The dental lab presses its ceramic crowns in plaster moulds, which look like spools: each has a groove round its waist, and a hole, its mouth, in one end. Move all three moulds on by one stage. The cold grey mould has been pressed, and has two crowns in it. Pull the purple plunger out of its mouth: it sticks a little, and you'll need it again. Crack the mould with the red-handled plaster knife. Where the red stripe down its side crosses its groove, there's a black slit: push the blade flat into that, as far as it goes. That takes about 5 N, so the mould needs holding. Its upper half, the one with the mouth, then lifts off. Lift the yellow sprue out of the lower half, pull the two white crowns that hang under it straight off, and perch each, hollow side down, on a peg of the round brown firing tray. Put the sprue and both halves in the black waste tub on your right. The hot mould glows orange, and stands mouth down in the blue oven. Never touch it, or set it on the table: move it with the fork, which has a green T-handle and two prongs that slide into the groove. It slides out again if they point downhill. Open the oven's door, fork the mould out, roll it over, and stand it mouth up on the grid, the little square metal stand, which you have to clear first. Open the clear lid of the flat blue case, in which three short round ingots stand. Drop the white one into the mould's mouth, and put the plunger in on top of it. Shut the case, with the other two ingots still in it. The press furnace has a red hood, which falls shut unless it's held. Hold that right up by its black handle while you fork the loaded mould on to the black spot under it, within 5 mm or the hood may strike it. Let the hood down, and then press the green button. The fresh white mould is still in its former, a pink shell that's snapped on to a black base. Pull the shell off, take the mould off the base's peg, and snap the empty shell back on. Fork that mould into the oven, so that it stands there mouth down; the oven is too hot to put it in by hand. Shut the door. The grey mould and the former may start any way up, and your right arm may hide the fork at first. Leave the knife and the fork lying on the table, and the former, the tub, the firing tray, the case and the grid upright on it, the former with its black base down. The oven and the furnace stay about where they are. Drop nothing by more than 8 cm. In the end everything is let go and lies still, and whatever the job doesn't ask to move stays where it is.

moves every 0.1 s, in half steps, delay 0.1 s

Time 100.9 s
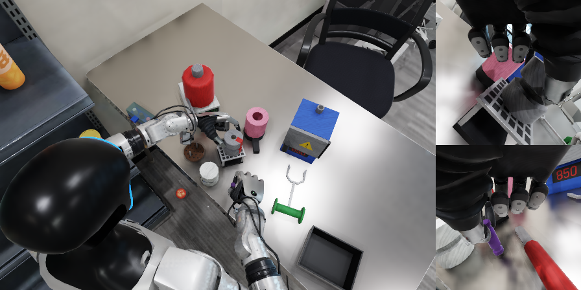C563 R511688310436571529458499409011e527649235 L510674340561546435573500569048e435648312

R501506502
hold
hold
R501502502499500498521
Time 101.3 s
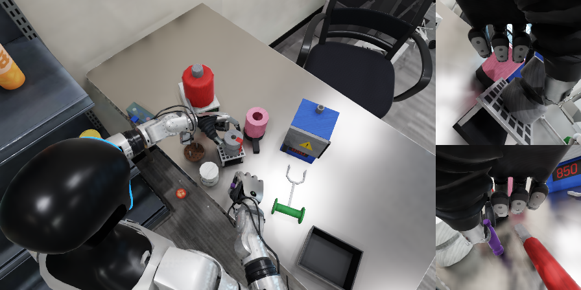C563 R511689311436571529458499409011e527649235 L510674340561546435573500569048e435648312

R500502500499500498521
R502502499498500499515
hold
hold
